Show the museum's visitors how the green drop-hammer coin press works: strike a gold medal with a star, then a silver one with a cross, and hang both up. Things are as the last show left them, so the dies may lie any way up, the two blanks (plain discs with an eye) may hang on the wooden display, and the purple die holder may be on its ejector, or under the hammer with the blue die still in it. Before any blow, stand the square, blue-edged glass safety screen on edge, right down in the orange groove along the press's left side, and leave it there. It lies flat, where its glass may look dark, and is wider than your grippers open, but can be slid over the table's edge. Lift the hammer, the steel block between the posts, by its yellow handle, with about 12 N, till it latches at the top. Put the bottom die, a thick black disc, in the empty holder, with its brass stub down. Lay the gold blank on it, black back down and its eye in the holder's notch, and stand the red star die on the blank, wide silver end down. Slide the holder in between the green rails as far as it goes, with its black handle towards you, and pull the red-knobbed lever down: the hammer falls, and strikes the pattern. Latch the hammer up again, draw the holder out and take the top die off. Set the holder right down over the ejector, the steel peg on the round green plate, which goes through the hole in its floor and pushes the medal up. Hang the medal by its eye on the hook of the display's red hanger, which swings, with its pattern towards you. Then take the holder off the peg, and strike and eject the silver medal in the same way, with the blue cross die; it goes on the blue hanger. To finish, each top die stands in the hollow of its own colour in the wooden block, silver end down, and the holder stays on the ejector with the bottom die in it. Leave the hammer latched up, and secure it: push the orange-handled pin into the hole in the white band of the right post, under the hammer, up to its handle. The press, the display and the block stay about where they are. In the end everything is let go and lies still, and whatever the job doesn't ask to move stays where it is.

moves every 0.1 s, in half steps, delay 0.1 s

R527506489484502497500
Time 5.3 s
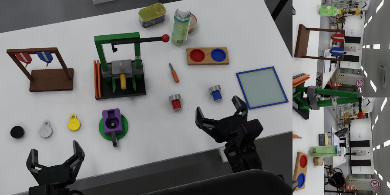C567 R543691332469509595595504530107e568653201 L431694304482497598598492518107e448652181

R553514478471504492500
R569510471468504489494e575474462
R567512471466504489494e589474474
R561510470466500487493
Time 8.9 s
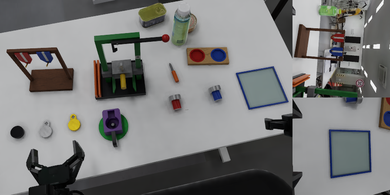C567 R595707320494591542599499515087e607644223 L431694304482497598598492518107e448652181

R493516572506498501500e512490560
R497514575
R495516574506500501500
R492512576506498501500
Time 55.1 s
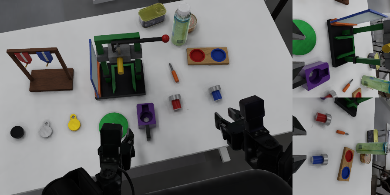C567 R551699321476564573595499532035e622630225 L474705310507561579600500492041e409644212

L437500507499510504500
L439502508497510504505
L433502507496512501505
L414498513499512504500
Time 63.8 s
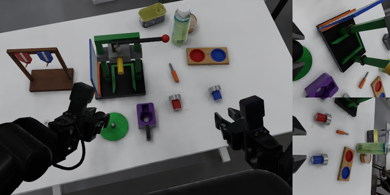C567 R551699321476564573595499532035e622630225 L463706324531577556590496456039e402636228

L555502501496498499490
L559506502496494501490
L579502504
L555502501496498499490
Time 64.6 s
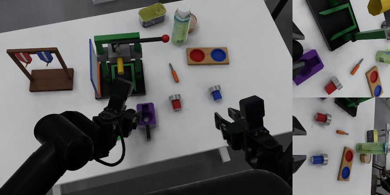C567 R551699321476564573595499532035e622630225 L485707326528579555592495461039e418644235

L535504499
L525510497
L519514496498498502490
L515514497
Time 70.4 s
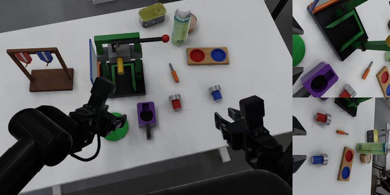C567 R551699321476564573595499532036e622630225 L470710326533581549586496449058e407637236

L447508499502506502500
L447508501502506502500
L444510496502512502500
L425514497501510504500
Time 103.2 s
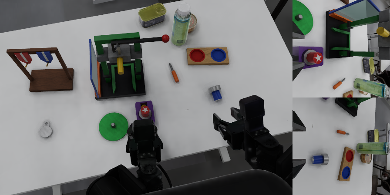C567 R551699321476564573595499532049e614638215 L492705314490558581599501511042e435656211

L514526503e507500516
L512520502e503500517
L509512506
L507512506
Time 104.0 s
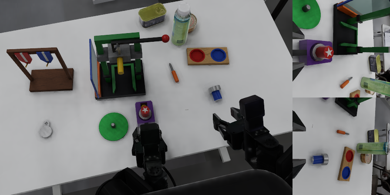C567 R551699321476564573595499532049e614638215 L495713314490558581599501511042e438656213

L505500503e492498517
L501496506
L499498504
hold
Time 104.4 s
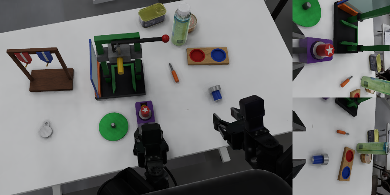C567 R551699321476564573595499532049e614638215 L496713314491558581599500511042e438656215

hold
L500512502
L500522502
L502524498
L504516499
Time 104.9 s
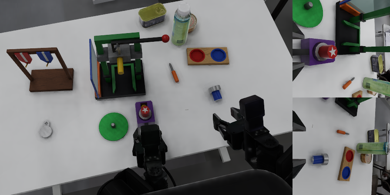C567 R551699321476564573595499532049e614638215 L495716314490558581599501511042e439656215

L504514499
L504514499
L504514499e499498514
L504512499e497498516
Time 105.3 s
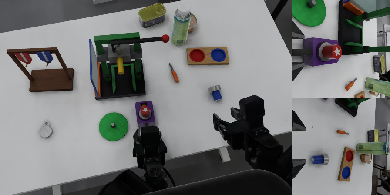C567 R551699321476564573595499532049e614638215 L495720314491558581599500511042e440656215

L499506504502500500485
L499504504500500500485
L502500500500500500463
L504496501500500500471
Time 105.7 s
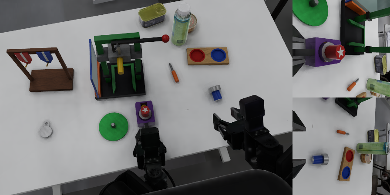C567 R551699321476564573595499532049e614638215 L495721314490558581599500512023e439656217

L504498499500500500484
L504498501500500500489e494498509
L504498501500500500489e494498509
L504498503500502500489
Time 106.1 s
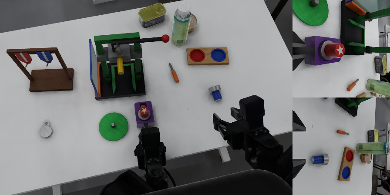C567 R551699321476564573595499532049e614638215 L495721314490558581599500512012e439656218

hold
hold
hold
L498480502
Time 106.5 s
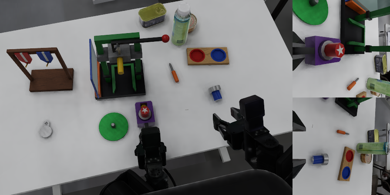C567 R551699321476564573595499532049e614638215 L496721314490558581599500512012e439656218

L496460501
L472464515
L452482525502502498490
L446492526
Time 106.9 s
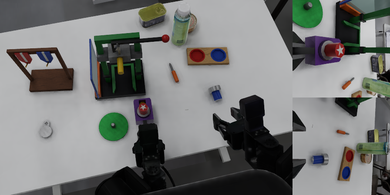C567 R551699321476564573595499532049e614638215 L493716315491558581599499511012e435655218

L457496520
L470496516500502500490
L473498513
L477498512
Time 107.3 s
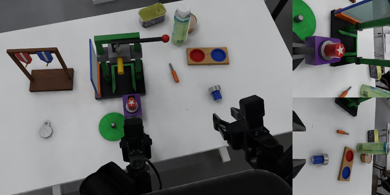C567 R551699321476564573595499532049e614638215 L485715319492558581599500510012e429653219

L481498510
L486498509
L486498509
L486498509
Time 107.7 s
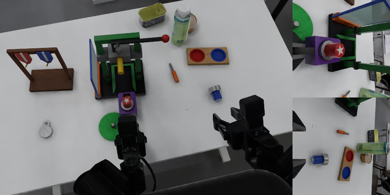C567 R551699321476564573595499532049e614638215 L482715320492558581600500510012e427653219

L484498507
L491498506
L497498504
hold
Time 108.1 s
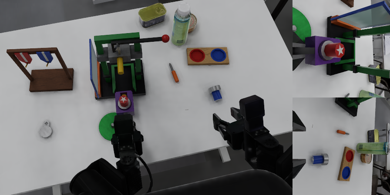C567 R551699321476564573595499532049e614638215 L479715321492558581600500510012e426652220

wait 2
L498500518500502500490
L497500532
L495498542500500502490
L497496542
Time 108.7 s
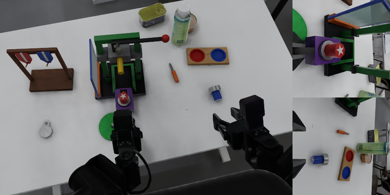C567 R551699321476564573595499532049e614638215 L479716325493558581600500509012e426652222

L499496543
L498498540
L495498542
L495498542
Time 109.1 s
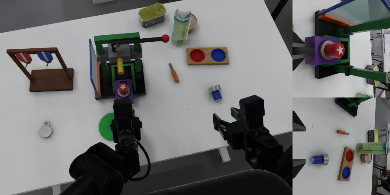C567 R551699321476564573595499532049e614638215 L479716332493558581600501509012e429652227

L495498542
L496498540
L496498538
L497498534
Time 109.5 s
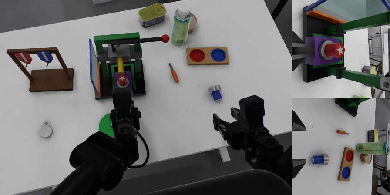C567 R551699321476564573595499532049e614638215 L478716340493558581600501509012e431651232

L499498526
L497498522
L498500518
L500498512
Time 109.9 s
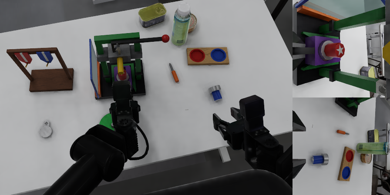C567 R551699321476564573595499532049e614638215 L477716345492558581600501509012e433650236

L500498512e496492518
L499500514e498490520
L496500518
L496500518
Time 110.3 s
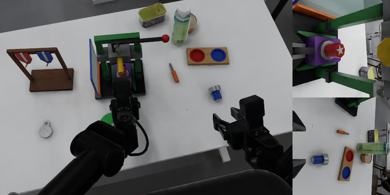C567 R551699321476564573595499532049e614638215 L477716347492559581600501509012e434649239

L500500510
L499498504
L500500500
L500500500
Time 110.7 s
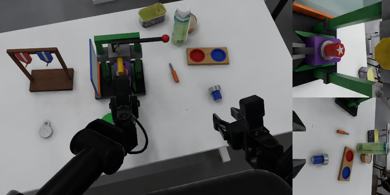C567 R551699321476564573595499532049e614638215 L477716348492559581600501509012e434649239

hold
hold
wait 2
R494470507 L500500500500500500523
R489442512502502500500 L500500498500500500523
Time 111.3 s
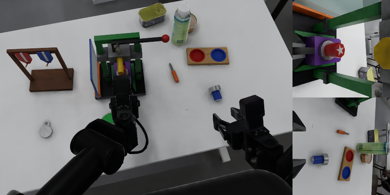C567 R551699320476565572595500532049e614638215 L477716348492558581600501509013e434649239

R485418521508502502500 L500500498500500500518
R489446514506502501500 L498502498500500500505
R488448518506502501500 L503498478
R484438519506502501500 L506494460
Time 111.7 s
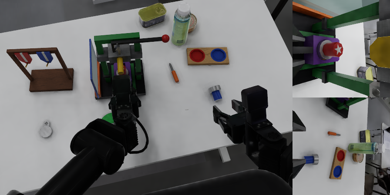C567 R549688323477563574595499530049e614638217 L477715348492558581600501509033e434649239

R478420526510502502500 L511496449
R484446519506502501500 L508502463
R479450524508502502494 L494502460e469496483
R473444531510504502494 L482496451496504501500e454494474
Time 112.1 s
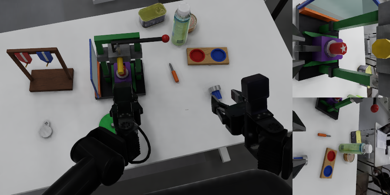C567 R546677326478561576596499529049e612640221 L479713341492558581600500509033e430650234

R464434537511504504495 L474490450
R472454525507502504500 L481496463
R470456528510502502491 L468498465496502501500
R464454537510504502491 L451492461496504501500
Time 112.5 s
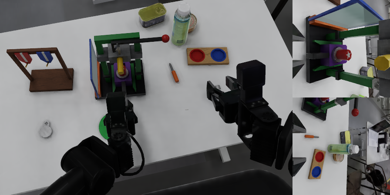C567 R541667332479556580597499526042e607644226 L475710334494558581600500508033e422648229

R454446546514506503494 L434492456495504503500
R469462532510504502500 L456498468
R468466528507502504491 L457496469496504501500
R464460537510504502491 L451492461496504499500
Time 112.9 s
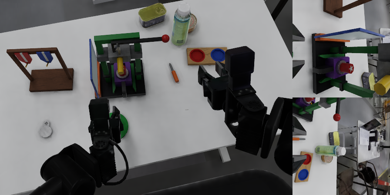C567 R534659338481550584597498523034e600648234 L465708327495559580600500506033e412644224

R454450546514506503494 L434492456495504503500
R467464530510504502500 L457496469
R467466530509502504491 L457492471498502502500
R463460539512504502491 L450488463496504499500
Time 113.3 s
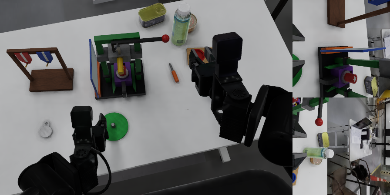C567 R528652345484544588598498519026e592650241 L456705321497561579600501503033e402639218

R456452544512506502493e442510543 L435488458
R467464530507504504500e457506530 L455492470
R465478532509504504491 L458494467496502499500
R458486544514506503492 L451488461496504499500
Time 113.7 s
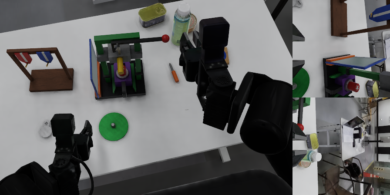C567 R521646352487538592599499515017e584651248 L446703315499562578600500502033e394631213

R446490544512504502495 L437486460498504502500
R461492531508504502500 L459494471
R473508521506502501500 L464496474e483472476
R480522516506502501500e500496510 L470494475498502500500
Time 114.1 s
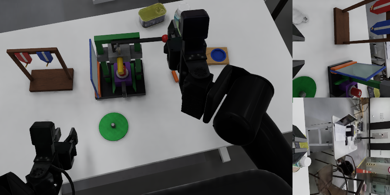C567 R514644360489531595599499511011e578651252 L437700309500563578600500499033e388623208

R483528513e502496509 L468496475
R487522512502502498500 L475498481496502501500
R490516510 L481498484
R488514508504500501500 L484496489
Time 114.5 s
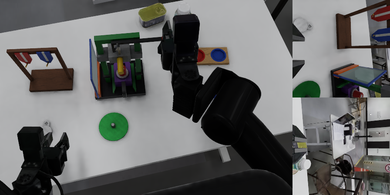C567 R511649362491529595600499510011e577651253 L432699305501564577600500498033e385618205

R492510509e506496509 L486498487
R493512507e506494511 L488498489
R494508507 L488500489
R494508507502502500500 L488498489
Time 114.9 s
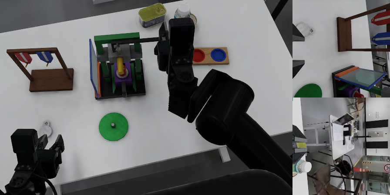C567 R509652364491527596600500510011e577651254 L429698303501564577600500498033e383615204

R495504505 L491500492
R496502501 L497502495
R498496502e507496507
R498496502e507496507
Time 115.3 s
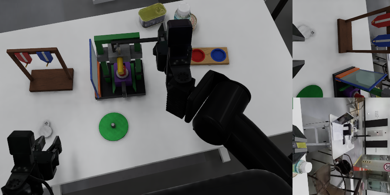C567 R509653364491527596600500509011e576651254 L428698303501564577600500498033e383614204

R500496502
hold
hold
R498514500
R496528499502498500500
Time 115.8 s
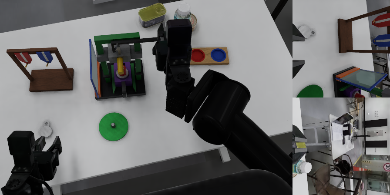C567 R509653365492526596600500509011e577650255 L428698302501564577600500498033e383614204

R496538499
R498540498
R498532498
R499524496
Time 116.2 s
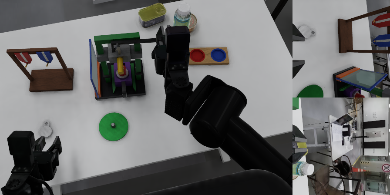C567 R508658365491525596600500510011e577651254 L428698302501564577600500498033e383614204

R497520495e507496507
R496522497e507496507
R496522499
R496518497
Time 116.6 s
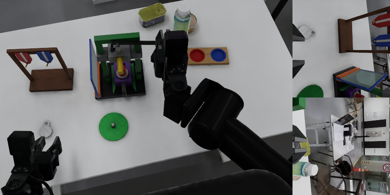C567 R507662365491525596600500510011e577651254 L428698302501564577600500498033e383614204

R496516497
R496518497
R498514498
R498508498
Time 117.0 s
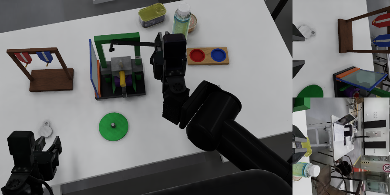C567 R507664365491525596600500510011e577651254 L428698302501564577600500498033e383614204

R498506498
R498506498
R500504498
R500504498
R500504498
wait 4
R502480500 L527488508
R504458501 L552478517502498500500
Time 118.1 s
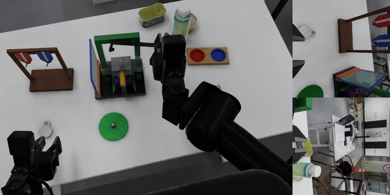C567 R507665364491526596600500510011e577651254 L428698302501564577600501498033e383614204

R507438504 L572468525
R503456505 L547480518
R511468484 L547480520504498499500
R523474460 L554480524
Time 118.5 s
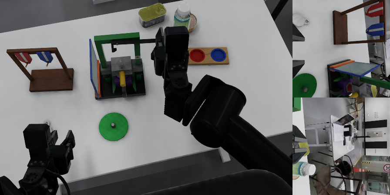C567 R508658364491526596600500510011e579650255 L438694306500563578600501500033e386620206

R527472448 L576472528503498496500
R517484469 L549480520
R521504470496498499500 L548488526504500499500
R535522458492496498500 L552492535
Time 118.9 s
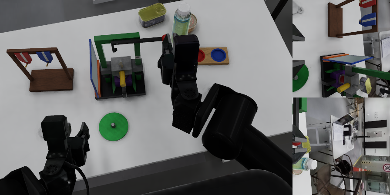C567 R512655356490527596599500510011e585650250 L448690310498562579600500503033e391627210

R545528450493496496500 L568488545502498500500
R527516469 L543488529
R525524477494496499500 L540496533502500498500
R534536472490494500500 L540504545502498500500
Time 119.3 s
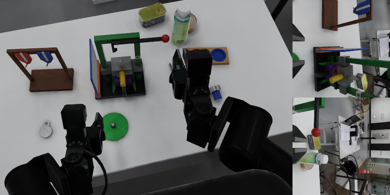C567 R518660348488532594599499513011e593649244 L457689316497561579600500504033e398635216

R548546467486494497500 L554502556
R531526480492496498500 L537498538
R531526480495496497500 L535502540504500501500e542528525
R534536472490494498500 L538508551504498503500e555532532
